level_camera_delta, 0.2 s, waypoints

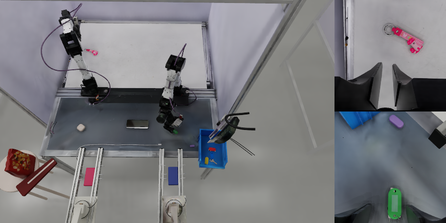R 50 1383 566, 51 72 -47, -67 -1 -74, 55. L -693 1250 1262, -7 91 41, 98 0 18, 16. Camera 1406, 0 89 45, 100 0 0

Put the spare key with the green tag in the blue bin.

R495501491501500501499 L500500500500500500501
